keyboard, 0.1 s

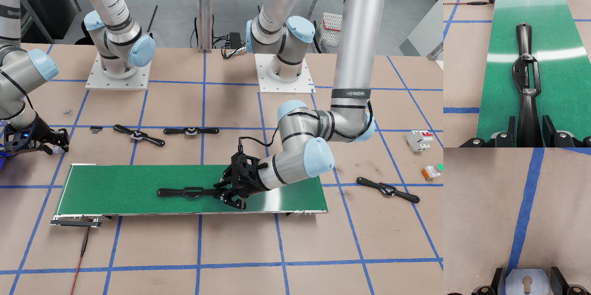R -527 695 374, 1 100 0, -97 1 -24, 50. L 26 618 210, -67 74 -1, -2 -1 100, 31. Camera 706, 5 86 50, 100 -6 0

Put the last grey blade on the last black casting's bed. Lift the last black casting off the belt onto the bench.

R> r3
